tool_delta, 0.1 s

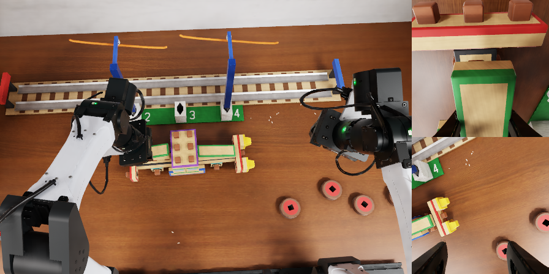R 238 642 262, -12 92 38, 92 25 -30, 48. L -144 799 280, 26 97 4, -9 -2 100, 31. Camera 899, 0 93 37, 100 0 0

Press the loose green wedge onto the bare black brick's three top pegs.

R500500500500500500501 L502497506502501500469
